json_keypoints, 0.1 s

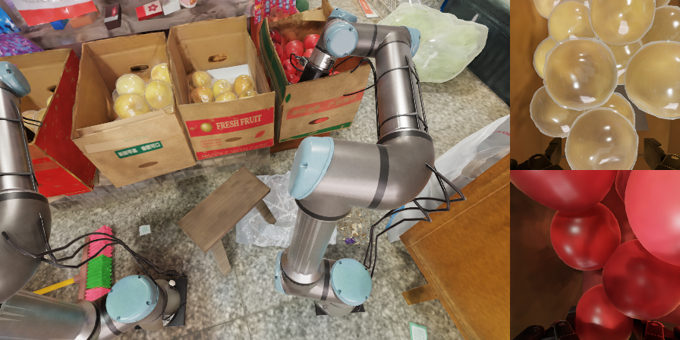R 523 -205 119, -30 39 -87, 5 -91 -42, 60. L 410 649 152, 0 0 -100, 12 -99 0, 88. Camera -107 -39 795, 52 -2 -85, -7 -100 -2
{"right": {"points": [559.6, -251.7, 223.2, 521.2, -169.2, 135.4, 525.2, -241.6, 101.9]}, "left": {"points": [409.9, 648.5, 271.9, 416.1, 595.2, 151.9, 403.7, 702.0, 151.9]}}

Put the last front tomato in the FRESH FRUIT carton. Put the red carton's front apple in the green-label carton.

{"right": {"points": [558.0, -248.9, 219.9, 519.7, -166.3, 132.1, 523.8, -238.8, 98.6]}, "left": {"points": [409.7, 649.5, 266.9, 416.0, 596.2, 146.9, 403.6, 703.0, 147.0]}}
